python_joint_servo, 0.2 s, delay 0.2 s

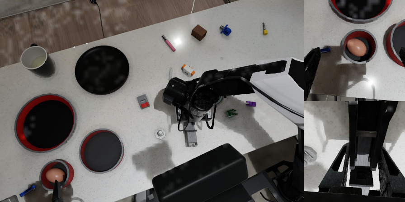R joints 40 112 -78 41 -11 59, 286 -130 38, 0 0 -100, -36 -93 0, 34. L joints -3 51 -16 -16 5 0, 254 334 157, 78 1 -62, 1 -100 0, 101. Camera 186 51 718, 29 -13 -95, -41 -91 0
right.servo_j([0.691, 1.950, -1.361, 0.719, -0.194, 1.029])
right.gripper.move(0.034)
left.servo_j([-0.047, 0.890, -0.277, -0.278, 0.080, -0.007])
left.gripper.move(0.101)

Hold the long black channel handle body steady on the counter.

right.servo_j([0.697, 1.976, -1.311, 0.649, -0.202, 1.013])
right.gripper.move(0.000)
